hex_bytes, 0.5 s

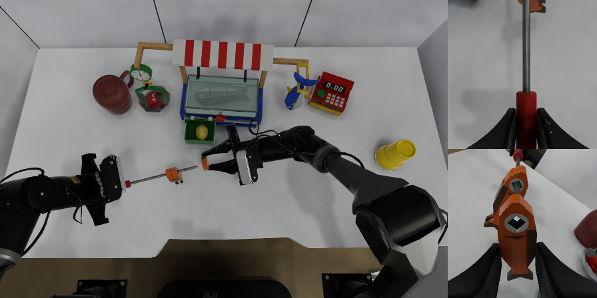R -34 656 187, -95 30 -10, -24 -49 84, 28. L -237 640 121, 29 92 25, 24 18 -95, 16. Camera 757, 0 95 31, 100 0 0

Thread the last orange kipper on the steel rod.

7E77F686680B805823C8D803807801800800800FFF
